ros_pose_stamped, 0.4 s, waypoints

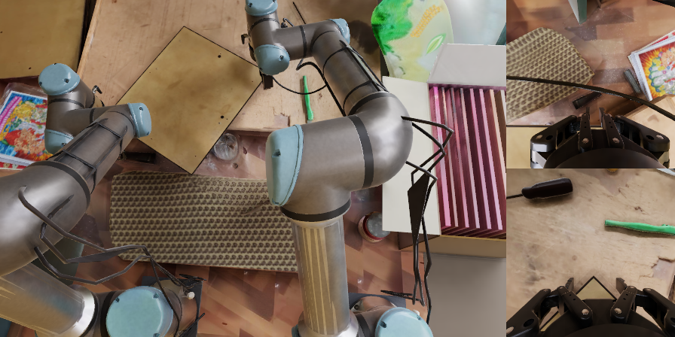R 705 61 16, 0 0 -100, -96 -27 0, 88. L 467 484 29, 0 0 -100, 49 87 0, 23. Camera 80 3 976, 31 7 -95, 8 -100 -4
right_pose: {position: {x: 0.7054, y: 0.0609, z: 0.0160}, orientation: {x: 0.798, y: -0.603, z: 0.000, w: 0.002}}
right_gripper: {position: 0.0876}
left_pose: {position: {x: 0.4674, y: 0.4840, z: 0.0289}, orientation: {x: 0.256, y: 0.967, z: -0.001, w: 0.002}}
left_gripper: {position: 0.0231}

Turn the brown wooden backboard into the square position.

right_pose: {position: {x: 0.6967, y: 0.0783, z: 0.0090}, orientation: {x: 0.790, y: -0.613, z: 0.000, w: 0.002}}
left_pose: {position: {x: 0.4842, y: 0.4800, z: 0.0209}, orientation: {x: 0.263, y: 0.965, z: -0.002, w: 0.002}}
left_gripper: {position: 0.0204}
